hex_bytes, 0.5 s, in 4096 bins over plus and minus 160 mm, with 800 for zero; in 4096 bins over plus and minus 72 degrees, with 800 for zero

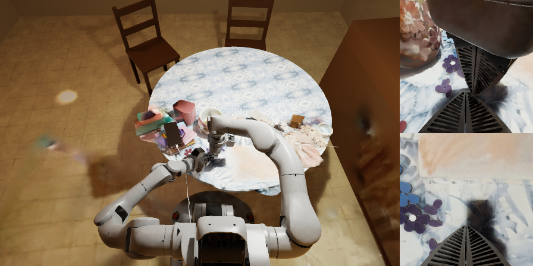R 57 1247 645, 1 100 0, 2 0 -100, 0. L 26 1244 643, 55 64 53, 69 0 -72, 0. Camera 1264, -2 84 55, 100 3 0

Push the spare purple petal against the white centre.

83A80379A8028007FBCEE7FD800800800800800FFF
